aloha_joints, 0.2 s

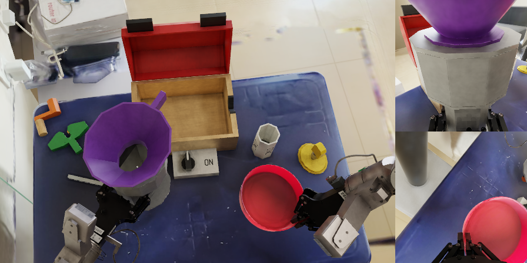R joints 65 81 -86 -114 14 -17 60, 277 -194 128, -11 56 -82, 81 53 26, 2. L joints 28 16 3 -116 -6 5 -30, 393 103 129, 76 -63 -18, -64 -77 1, 54. Camera 153 12 988, 36 -5 -93, -14 -99 0
[0.491, 0.276, 0.057, -2.024, -0.108, 0.091, -0.524, 0.77, 1.134, 1.416, -1.506, -1.995, 0.253, -0.293, 1.054, 0.04]

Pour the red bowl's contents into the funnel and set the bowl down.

[0.491, 0.276, 0.057, -2.024, -0.108, 0.091, -0.524, 0.55, 1.115, 1.418, -1.525, -1.978, 0.190, -0.308, 1.038, 0.00]
